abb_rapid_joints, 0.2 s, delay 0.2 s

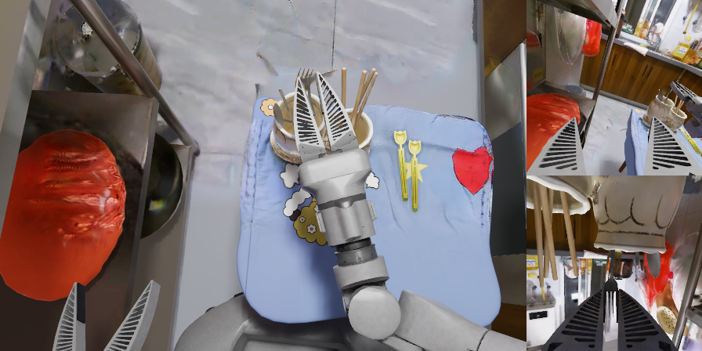R joints 3 -37 -109 -91 -135 -38 58, 656 2 239, 94 32 10, -31 95 -4, 20. L joints 126 -17 -9 -163 -16 23 -14, 333 257 230, 92 -1 -38, 11 -95 30, 119. Camera 374 3 857, 22 9 -97, 9 -99 -7
T_ROB_R: MoveAbsJ [3.4,-36.9,-108.7,-90.6,-134.6,-37.7,57.6], vmax, fine, tool0;
T_ROB_R: g_MoveTo 20.5;
T_ROB_L: MoveAbsJ [126.3,-16.8,-9.3,-163.5,-16.5,23.2,-13.9], vmax, fine, tool0;
T_ROB_L: g_MoveTo 119.1;

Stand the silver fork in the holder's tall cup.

T_ROB_R: MoveAbsJ [-2.0,-33.8,-106.3,-82.5,-136.0,-40.9,54.6], vmax, fine, tool0;
T_ROB_R: g_MoveTo 0.0;
